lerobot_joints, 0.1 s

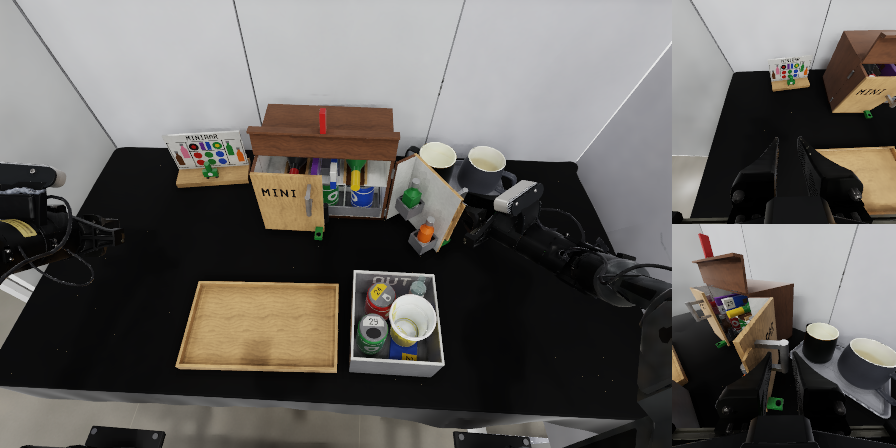R joints -21 102 -48 -77 -59 42, 422 -274 141, 75 62 -24, 63 -78 -3, 25. L joints -4 58 -53 1 44 -1, 298 299 226, 68 -1 -73, -2 -100 0, 22. Camera 21 -49 638, 57 1 -82, 2 -100 0
{"right_j1.pos": -21.1, "right_j2.pos": 102.5, "right_j3.pos": -47.6, "right_j4.pos": -77.0, "right_j5.pos": -58.7, "right_j6.pos": 42.0, "right_grip.pos": 25, "left_j1.pos": -3.7, "left_j2.pos": 57.6, "left_j3.pos": -52.9, "left_j4.pos": 0.8, "left_j5.pos": 44.4, "left_j6.pos": -1.4, "left_grip.pos": 23}

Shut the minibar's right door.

{"right_j1.pos": -20.6, "right_j2.pos": 102.5, "right_j3.pos": -48.7, "right_j4.pos": -76.8, "right_j5.pos": -58.0, "right_j6.pos": 41.6, "right_grip.pos": 20, "left_j1.pos": -3.7, "left_j2.pos": 57.6, "left_j3.pos": -52.9, "left_j4.pos": 0.8, "left_j5.pos": 44.4, "left_j6.pos": -1.4, "left_grip.pos": 24}
